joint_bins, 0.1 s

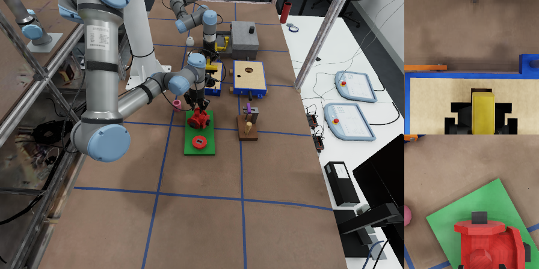R joints 39 -91 122 -84 117 -6, 355 -381 130, 1 0 -100, 92 -39 1, 42. L joints -27 -131 -97 -85 -109 -158, 394 72 90, 0 -1 -100, 100 -5 0, 24. Camera 421 -1147 986, -3 58 -82, 100 6 1

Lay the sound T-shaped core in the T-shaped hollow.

128 128 128 128 128 128 123 128 128 129 127 128 128 0
